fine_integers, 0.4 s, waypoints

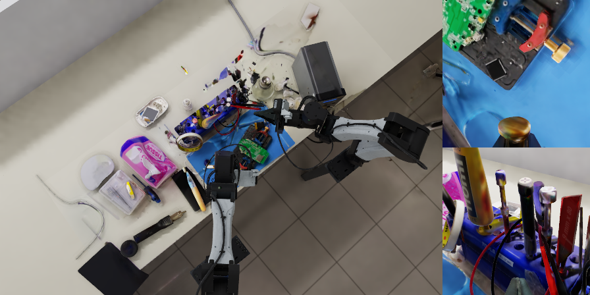R 318 -93 170, 72 69 -12, 69 -72 -1, 0. L 239 87 93, 23 -34 -91, -73 56 -39, 10. Camera 141 195 1373, 13 -10 -99, -61 -79 0
31800,-9348,16968,-18987,-7564,-16711,0,23881,8698,9264,-12938,27181,-6319,965

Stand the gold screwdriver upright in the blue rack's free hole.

31797,-9337,16958,-18985,-7562,-16708,0,25838,6808,10948,-19202,21803,-11981,444
